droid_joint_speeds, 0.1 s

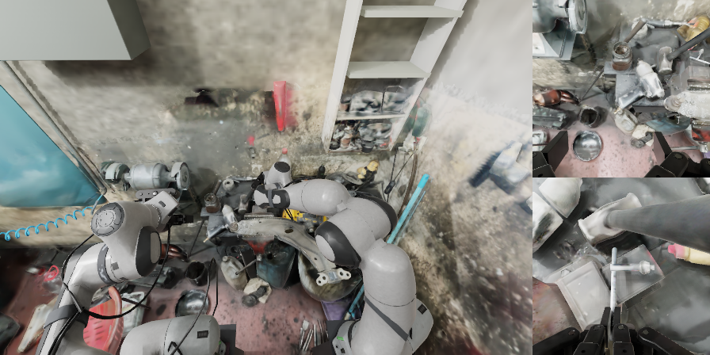R joints 30 29 -2 -107 16 149 -44, 610 38 135, 15 22 -96, 85 -53 1, 6. L joints 5 -64 6 -161 1 126 7, 351 362 414, 50 0 -87, 2 -100 2, 88. Camera -57 32 1088, 67 0 -74, -3 -100 -2

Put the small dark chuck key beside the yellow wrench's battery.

[-0.43, -0.43, 0.07, -0.66, 0.31, 0.26, -0.53, 1.00, 0.00, 0.00, 0.00, 0.00, 0.00, 0.00, 0.00, 0.00]
